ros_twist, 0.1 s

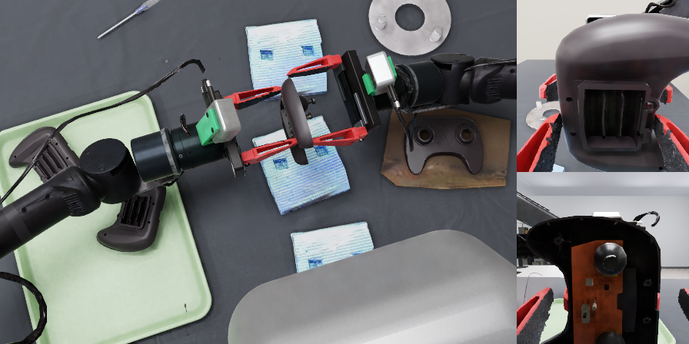R 408 -74 206, 2 95 31, 100 -2 0, 88. L 407 -40 199, 0 -100 0, -100 0 -1, 64. Camera 174 68 1002, 21 -7 -98, -31 -95 0

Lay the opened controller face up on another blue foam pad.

right_twist: {linear: {x: 0.003, y: 0.024, z: 0.005}, angular: {x: 0.00, y: 0.00, z: 0.00}}
right_gripper: {position: 0.088}
left_twist: {linear: {x: 0.000, y: 0.000, z: 0.000}, angular: {x: 0.00, y: 0.00, z: 0.00}}
left_gripper: {position: 0.023}
